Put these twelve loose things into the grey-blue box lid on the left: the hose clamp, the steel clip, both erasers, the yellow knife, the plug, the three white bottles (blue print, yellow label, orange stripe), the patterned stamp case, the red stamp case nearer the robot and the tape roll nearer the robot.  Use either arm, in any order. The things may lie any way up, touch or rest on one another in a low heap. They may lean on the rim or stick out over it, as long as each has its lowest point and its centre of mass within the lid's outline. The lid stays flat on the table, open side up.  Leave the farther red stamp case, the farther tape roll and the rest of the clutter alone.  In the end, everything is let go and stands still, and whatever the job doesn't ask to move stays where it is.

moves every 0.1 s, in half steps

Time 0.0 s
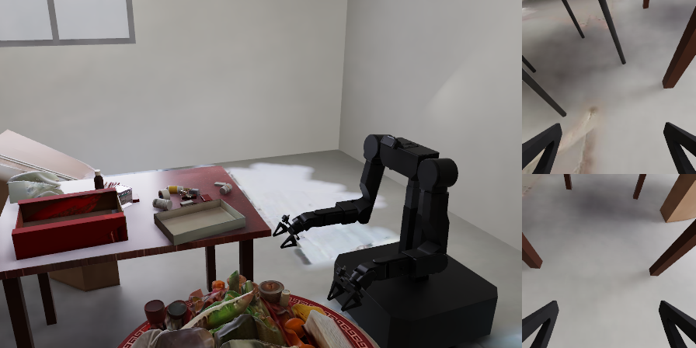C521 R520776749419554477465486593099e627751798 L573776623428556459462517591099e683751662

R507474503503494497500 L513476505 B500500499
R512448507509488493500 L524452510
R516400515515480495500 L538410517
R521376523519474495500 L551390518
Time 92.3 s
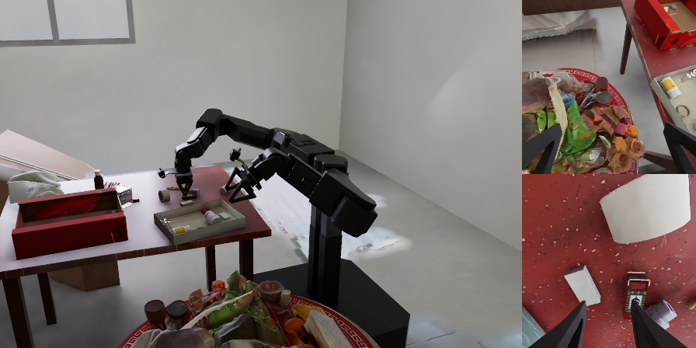C521 R419692702500600500474500597043e446622766 L476642577423561484480500598099e573634545

R501504535
R502504529
R501504524
R503502519500502500500
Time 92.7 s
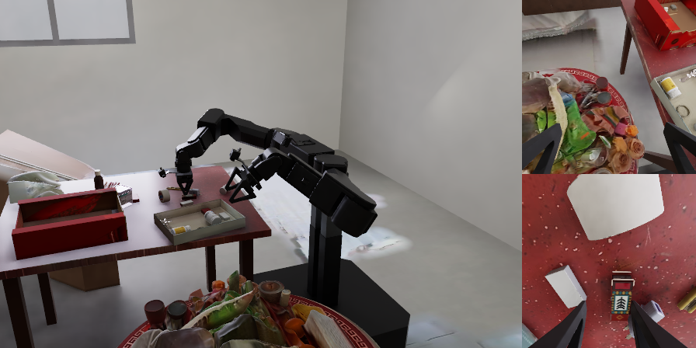C521 R419693705500600500475500597043e448622769 L476642577423561484480500598099e573634545

R503502520
R503502520
R502502522499502502500
R502502516
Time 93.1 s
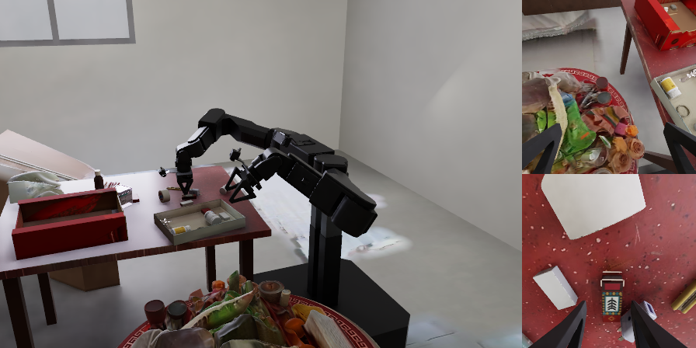C521 R419694708499600500477500597043e449623771 L476642577423561484480500598099e573634545

R505500510
R504500506
R504498506
R504498506
R504500506
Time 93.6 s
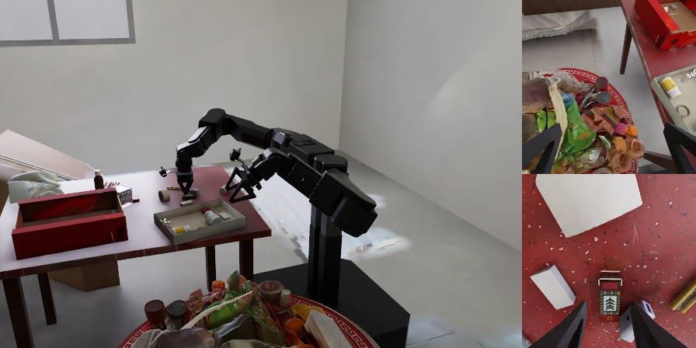C521 R419694709499600500476500597043e449623772 L476642577423561484480500598099e573634545

R502498505
hold
hold
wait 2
R500516500501502498500
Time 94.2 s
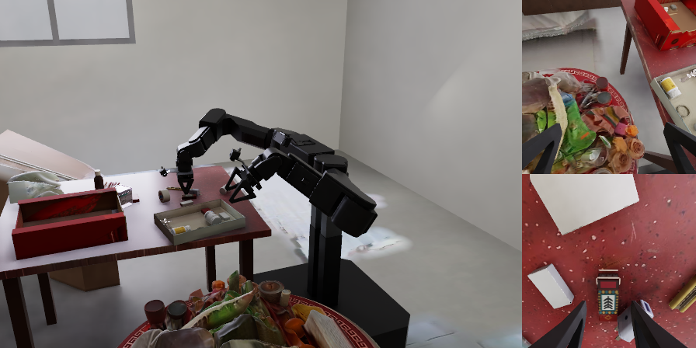C521 R419694709499600500477500597043e450623773 L476642577423561484480500598099e573634545

R498534499
R501538498
R500526496
R495506496497502501495
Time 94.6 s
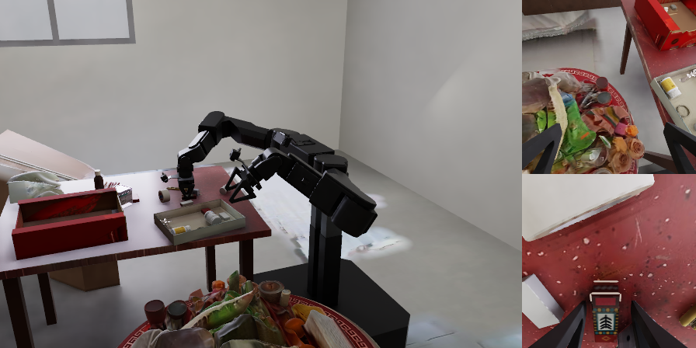C521 R420701710500600501477499597043e448626772 L476642577423561484480500598099e573634545

R495500496498502499495
R496494494
R494494493
R494494493
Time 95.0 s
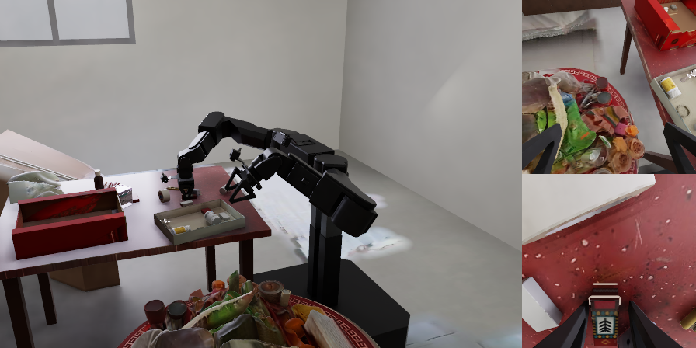C521 R419701710499600501477499597039e448627772 L476642577423561484480500598099e573634545

R496494494
R498494495500502500461
R500496496500500500461
R500498496500500500475
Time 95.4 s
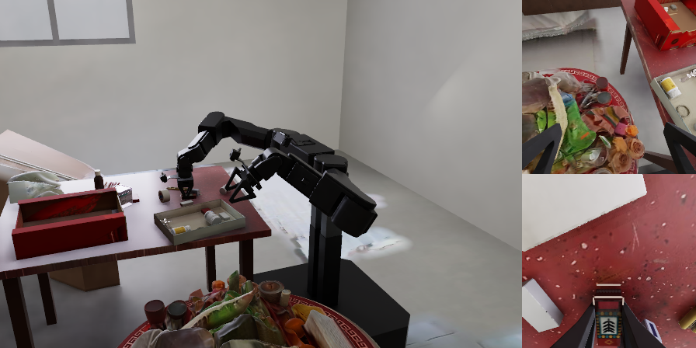C521 R419701710499600500478500598023e448627772 L476642577423561484480500598099e573634545

R500498496500500500477
R501498496500500500477
R501498498500500500477
R501480498
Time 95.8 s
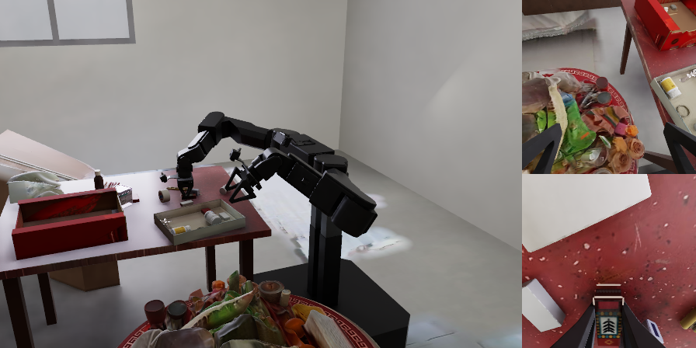C521 R419701710500600500478500598023e448626772 L476642577423561484480500598099e573634545

R501462498
R496436499
R493414497
R492440499500498506490
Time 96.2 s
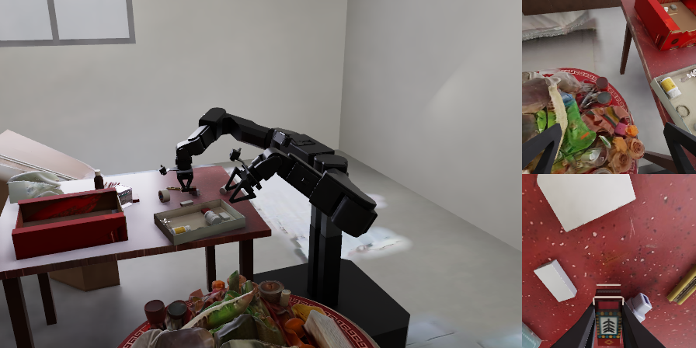C521 R419692709502600500478501598023e450622773 L476642577423561484480500598099e573634545

R495476502
R500498504
R500498504
R501498503
R501498503
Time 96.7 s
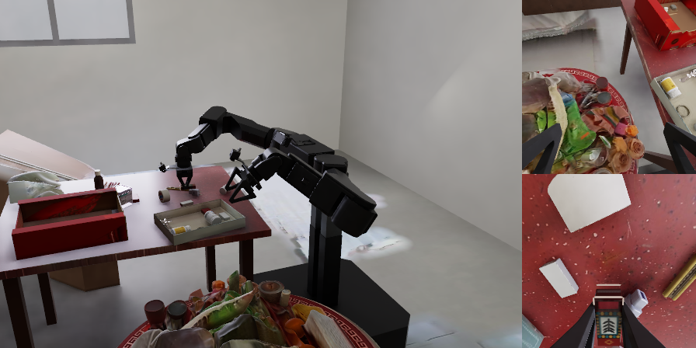C521 R419689709500600500478500598023e450620773 L476642577423561484480500598099e573634545

hold
R500496500
R500494500
R497494501
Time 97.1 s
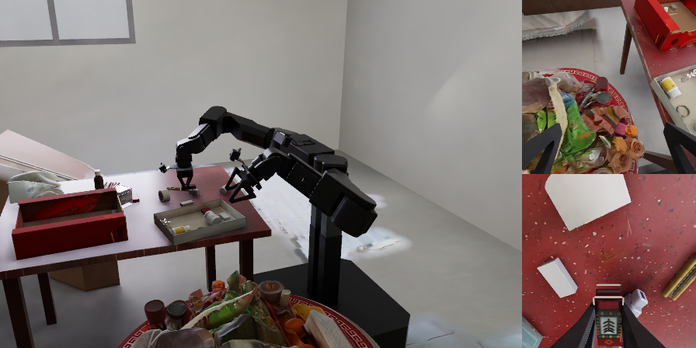C521 R419689710500600500478500598023e450620772 L476642577423561484480500598099e573634545

R498494499
R499496502
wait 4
R501496481498498499490
R502492462498494499490
R506490436498490499490
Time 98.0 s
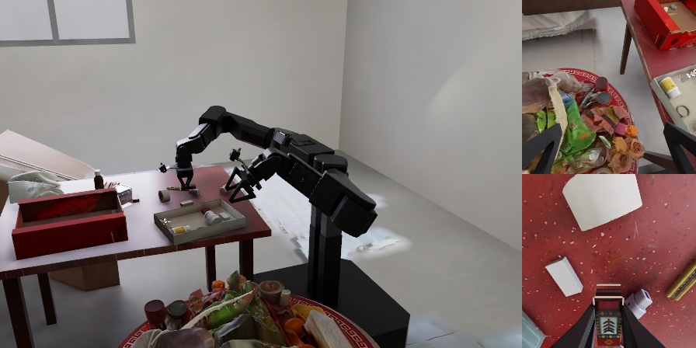C521 R419688706499600500475499597023e449619770 L476642577423561484480500598099e573634545

R507488423498488499490
R505488420498488499490
R504490424499490497490
R505492427499492497490
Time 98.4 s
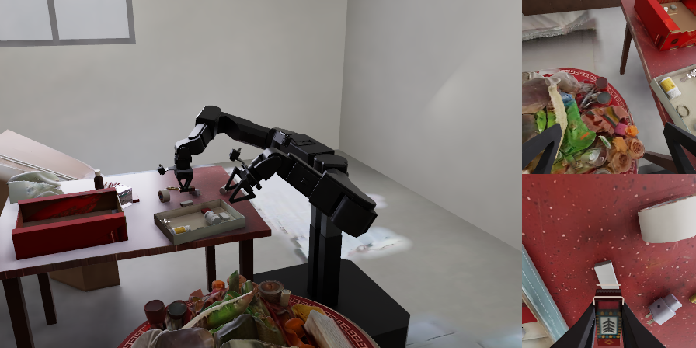C521 R420685692497600500466499594023e445617758 L476642577423561484480500598099e573634545

R503494426499492497490
R506496425498490495490
R508498424498490495490
R507500423498492495490
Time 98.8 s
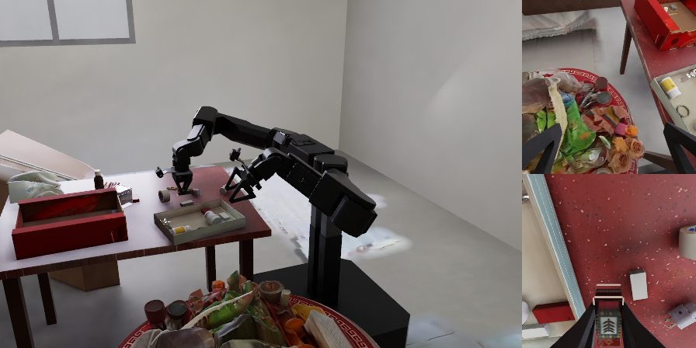C521 R421683680497600500460499592023e442615748 L476642577423561484480500598099e573634545

R508502424500492496490
R507506423500492496490
R508508424498492495490
R507512423498494495490
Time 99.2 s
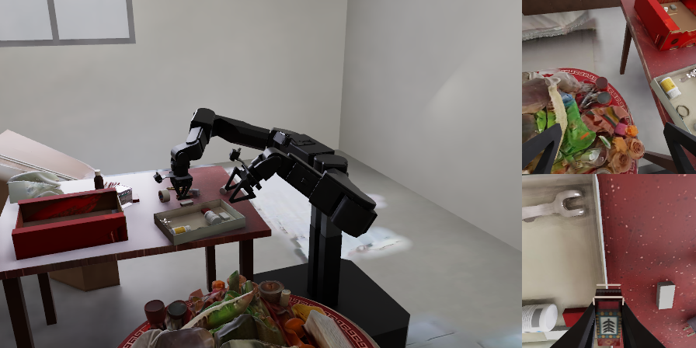C521 R423682664497600500453498588023e440615733 L476642577423561484480500598099e573634545

R506514425498496495490
R506522425500496496490
R507528428500496496490
R507538438
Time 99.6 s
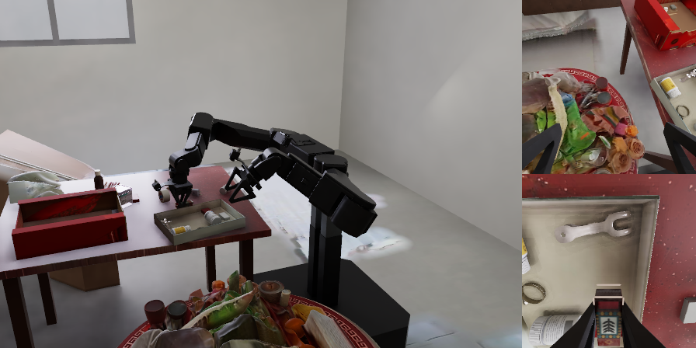C521 R424685650498600500449498586023e440617720 L476642577423561484480500598099e573634545

R504542452498500495490
R501540464
R500536478
R502532484499500497490
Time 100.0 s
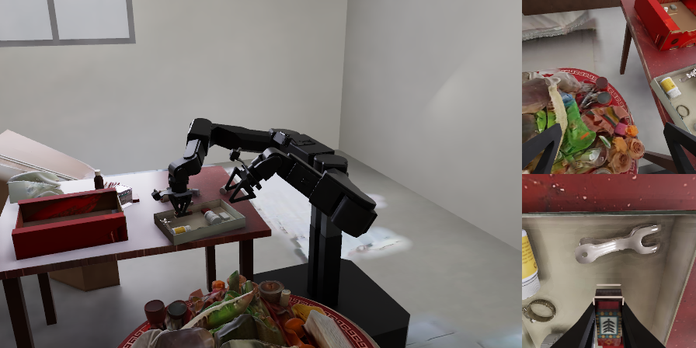C521 R425691644499600500448499586023e439621714 L476642577423561484480500598099e573634545

R503530488
R502528490
R503524493
R502524494
